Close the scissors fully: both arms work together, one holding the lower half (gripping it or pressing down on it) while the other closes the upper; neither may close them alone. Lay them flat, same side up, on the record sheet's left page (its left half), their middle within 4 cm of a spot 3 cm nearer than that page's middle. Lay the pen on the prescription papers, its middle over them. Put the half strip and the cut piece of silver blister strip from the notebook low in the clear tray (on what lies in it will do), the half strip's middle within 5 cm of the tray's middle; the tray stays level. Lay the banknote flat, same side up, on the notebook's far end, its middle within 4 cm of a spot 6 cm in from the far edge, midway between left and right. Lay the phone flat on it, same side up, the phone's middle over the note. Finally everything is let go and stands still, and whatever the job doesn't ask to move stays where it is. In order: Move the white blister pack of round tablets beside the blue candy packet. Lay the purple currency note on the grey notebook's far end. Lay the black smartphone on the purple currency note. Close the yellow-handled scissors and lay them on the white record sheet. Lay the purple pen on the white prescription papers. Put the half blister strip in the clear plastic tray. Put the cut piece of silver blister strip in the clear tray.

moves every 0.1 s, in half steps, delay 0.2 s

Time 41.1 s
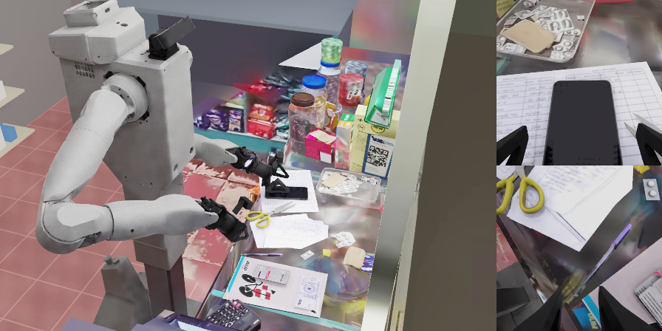C534 R501794588550578538560501420030e387721510 L544805673585553495492503400089e410793736 E500559

L501496497
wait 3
L500512500
L500526500
L501538502
L498542501
L498532501e487496488
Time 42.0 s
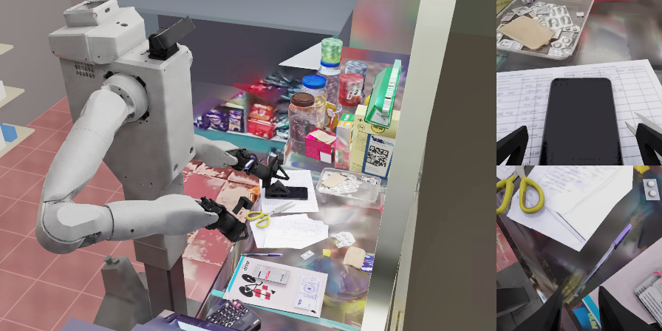C534 R501794588550578538560501420030e387721510 L545809673585553494492502400089e409793736 E500559

L498522501e486496486
L498510501
hold
L501498502502500499460
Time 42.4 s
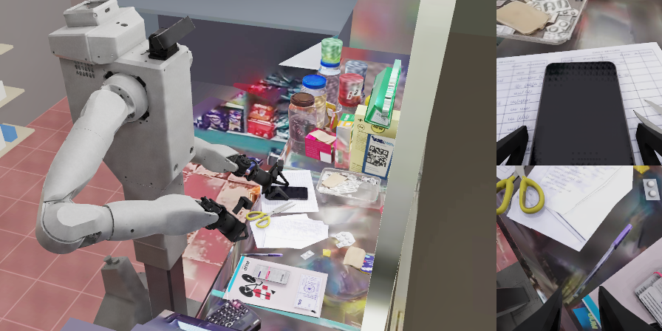C534 R501794588550578538560501420030e387721510 L544815673584553494491503400089e408793736 E500559

L501498502502500499460
L501498502500500500460
L500496500500500500460
L500498500500500500460
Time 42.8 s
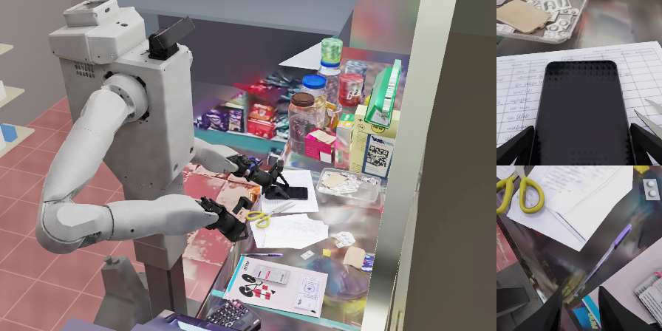C534 R501794588550578538560501420030e387721510 L544815673585553494491504400077e408793735 E500559

L500488500
L500478500
L499464498
L502450499
L502452499
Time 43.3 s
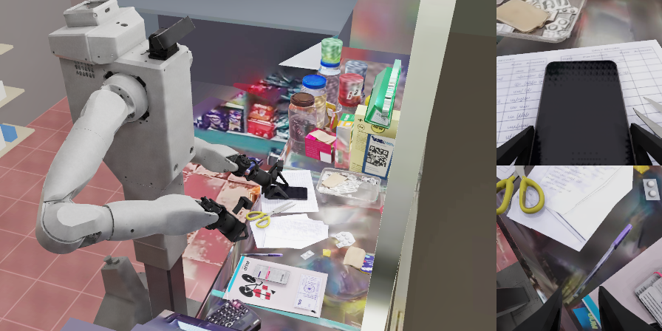C534 R501794588550578538560501420030e387721510 L544814673584554494490504401077e408793735 E500559

L503462501e496500484
L504476500e497500486
L504486498
L502490499
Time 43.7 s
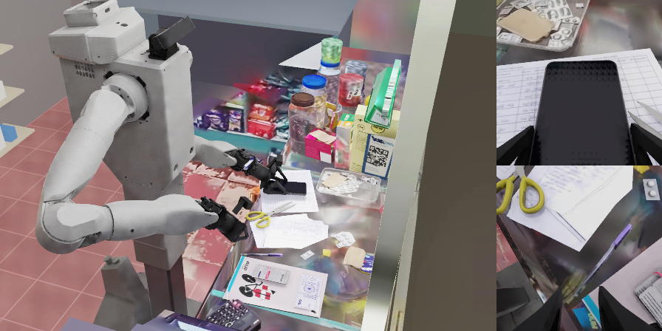C534 R501794588550578538560501420030e387721510 L543808673584554495491504400077e407793734 E500559

L502490499
L502490499
L501492497
L502494499
L502494499
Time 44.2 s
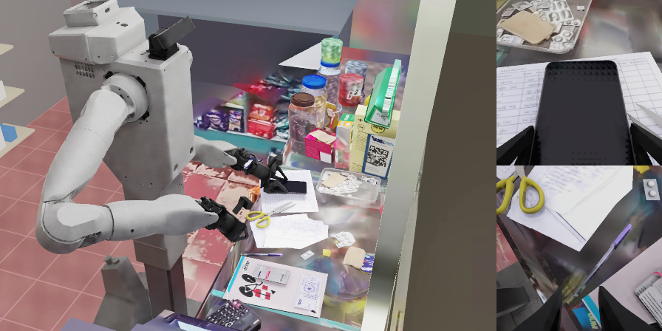C534 R501794588550578538560501420030e387721510 L543808673584554495491504400077e406793733 E500559

L502496499
L502496499
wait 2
L500496485500506500490
L502496469500512500490
L504494446500520500490
L506492435502526499490
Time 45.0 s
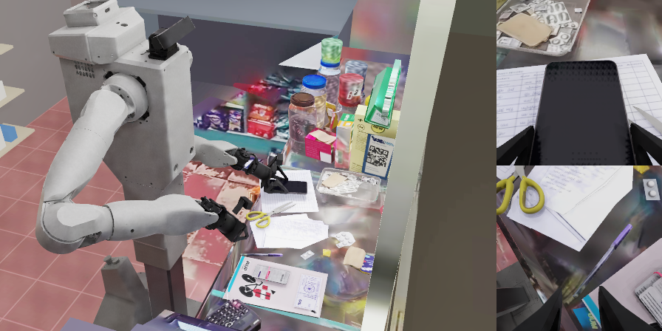C534 R501794588550578538560501420030e387721510 L543807671584554493489503401077e408793733 E500559

L508490430501528497490
L511488431501526497490
L511490433502526499490
L511490431500526500490e571504521
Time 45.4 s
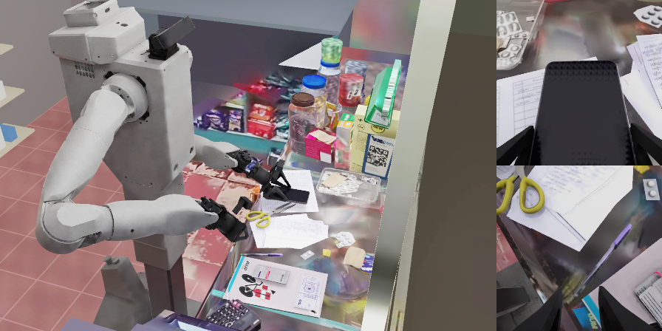C534 R501794588550578538560501420030e387721510 L543806657581554477471503404077e416794736 E500559

L510488429499526498490e577502520
L511488431501528497490
L511490433502528499490
L511490433502526499490
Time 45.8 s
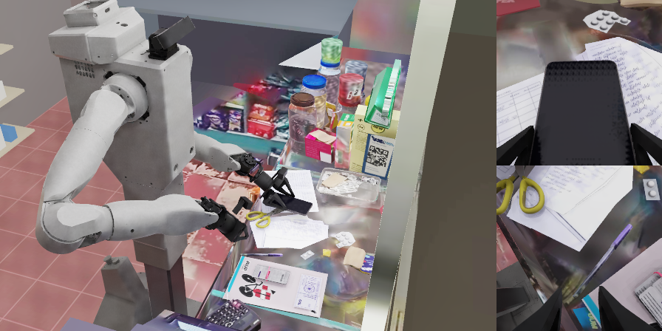C534 R501794588550578538560501420030e387721510 L544805642575554461453503412077e429796739 E500559

L512488430501526497490
L510490429499528498490e585492502
L512490430500526500490e589488500
L517488435501526497490
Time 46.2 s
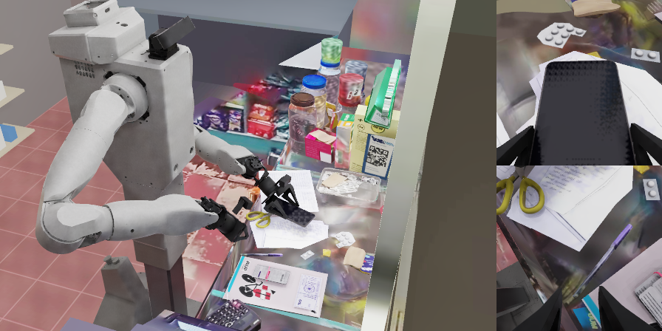C534 R501794588550578538560501420030e387721510 L544804625564554446434503425077e445795739 E500559

L518488434501526497490
L518488432499526498490
L517490430499526498490
L514490427499526498490
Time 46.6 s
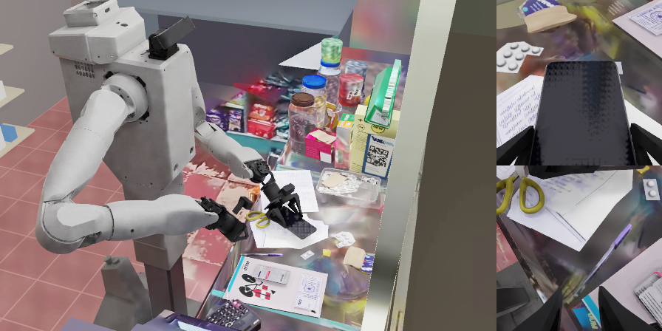C534 R501794588550578538560501420030e387721510 L546804611552555435420503439077e461793737 E500559

L516490429499526498490
L516488429499526498490e586472473
L517488430498524496490e585468470
L520486427498526496490
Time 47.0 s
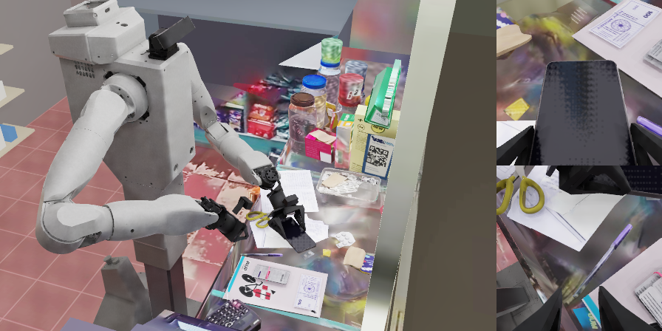C534 R501794588550578538560501420030e387721510 L545804598539555426411502455077e473791733 E500559

L521490429499526498490
L521490429499524498490
L521488429499524498490
L513486421497526499490
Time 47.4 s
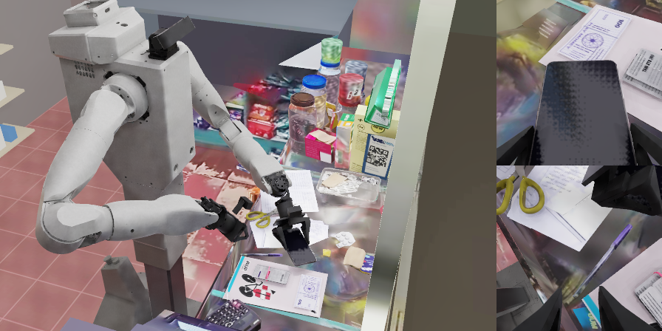C534 R501794588550578538560501420030e387721510 L547806583523555420403503475077e489785724 E500559

L511488420497526499490
L514488423497526499490
L513488421497526499490
L516486422497524499490
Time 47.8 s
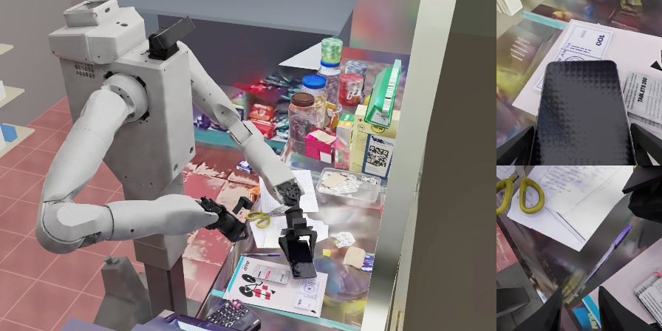C534 R501794588550578538560501420030e387721510 L547807568505555417400502495077e500779712 E500559

L512486419497526499490
L508488419497526499490
L510490425497524499490
L508490434497522499490
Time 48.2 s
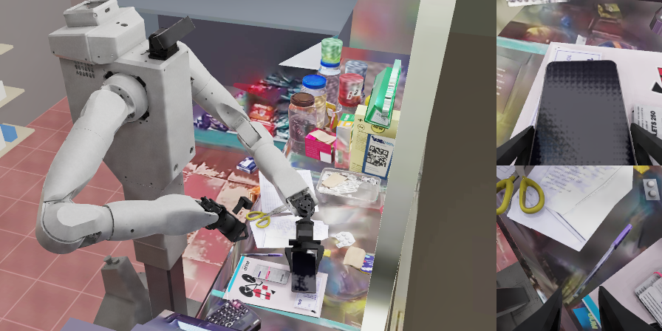C534 R501794588550578538560501420030e387721510 L549807554489555417401503515077e507771697 E500559

L507492448498518501490
L506504467498508501490
L504512483
L497518493
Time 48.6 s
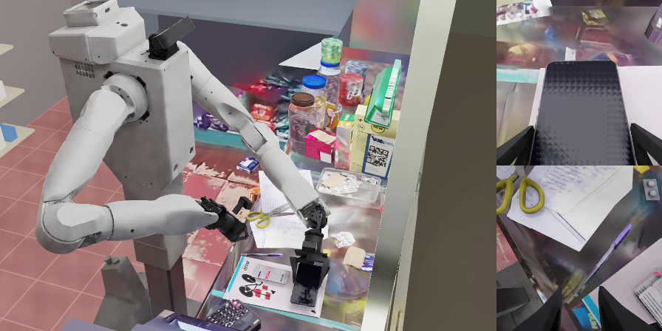C534 R501794588550578538560501420030e387721510 L550807544479554419404503527077e510765685 E500559

L499520498
L501518497
L496510495
L498504494
